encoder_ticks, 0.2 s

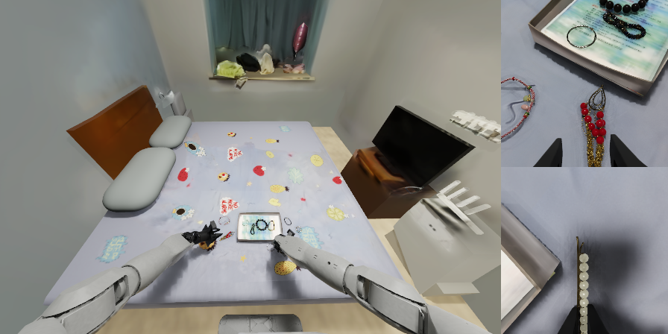R joints -26 -22 73 59 -118 10 -51, 482 -134 24, 23 -17 -96, -72 -69 -5, 7. L joints 28 41 -74 -52 41 -20 29, 540 248 100, 43 -69 -58, -85 -53 -1, 31. Torso joints -222. Base. Camera 155 62 1042, 71 0 -70, 0 -100 0
1753,1793,2875,2714,707,2167,1465,7,2366,2514,1209,1461,2519,1826,2377,31,-222,0,0,2048

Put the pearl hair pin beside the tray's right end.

1755,1792,2874,2714,704,2164,1470,2,2366,2514,1209,1461,2519,1826,2377,33,-222,0,0,2048
